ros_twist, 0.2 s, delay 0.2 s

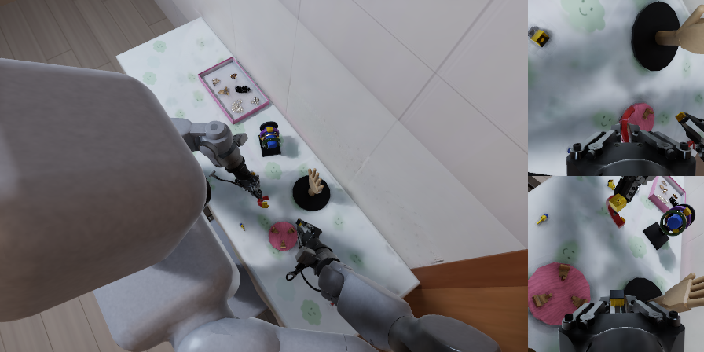R 340 -54 105, 21 69 -70, 78 32 54, 18. L 274 96 115, 16 -55 -82, 51 -66 54, 9. Camera 107 -174 1105, 21 31 -93, 83 -56 0

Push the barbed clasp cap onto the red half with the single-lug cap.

right_twist: {linear: {x: -0.044, y: 0.058, z: 0.023}, angular: {x: 0.00, y: -0.31, z: 0.54}}
right_gripper: {position: 0.000}
left_twist: {linear: {x: -0.034, y: -0.057, z: 0.007}, angular: {x: 0.06, y: -0.13, z: -0.51}}
left_gripper: {position: 0.000}
